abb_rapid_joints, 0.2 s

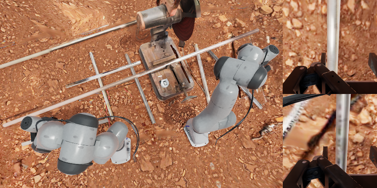R joints 2 26 -56 -124 31 136 -95, 335 -750 107, 0 0 -100, -38 93 0, 68. L joints 43 -6 23 -152 4 146 149, 173 689 118, 1 0 -100, 100 9 1, 68. Camera -36 133 1264, 29 -6 -96, -19 -98 0
T_ROB_R: MoveAbsJ [1.7,26.4,-55.7,-124.4,30.9,135.8,-95.5], vmax, fine, tool0;
T_ROB_R: g_MoveTo 67.7;
T_ROB_L: MoveAbsJ [43.0,-5.9,23.5,-151.7,3.8,146.3,149.3], vmax, fine, tool0;
T_ROB_L: g_MoveTo 68.4;

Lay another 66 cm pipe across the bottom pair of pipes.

T_ROB_R: g_MoveTo 68.1;
T_ROB_L: MoveAbsJ [43.4,-4.4,24.3,-151.2,3.8,147.4,150.7], vmax, fine, tool0;
T_ROB_L: g_MoveTo 68.1;
